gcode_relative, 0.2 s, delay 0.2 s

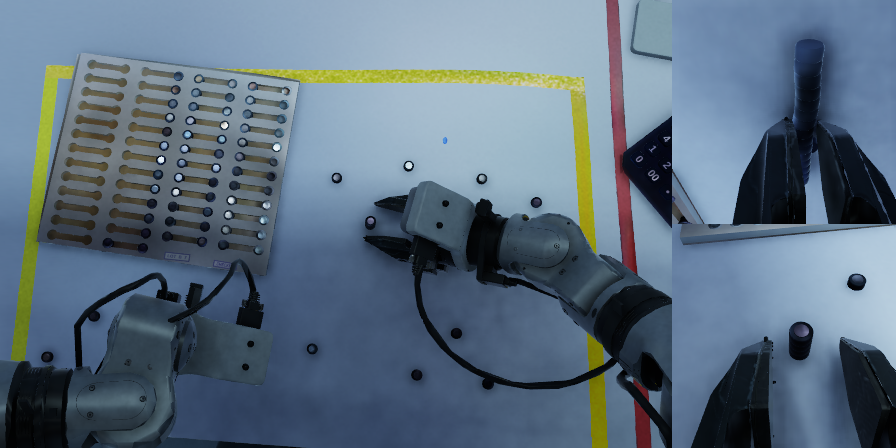R 286 -24 13, 22 85 -48, 97 -25 -1, 31. L 163 173 13, 1 14 -99, -99 16 1, 10. Camera 155 -1 689, 19 3 -98, 3 -100 -3

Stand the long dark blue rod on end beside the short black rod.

T1 G91 G1 X-0.7 Y-2.6 Z0.2 A0.0 B0.0 C0.0 S31.9
T2 G91 G1 X0.1 Y-0.3 Z11.9 A0.0 B0.0 C0.0 S0.0
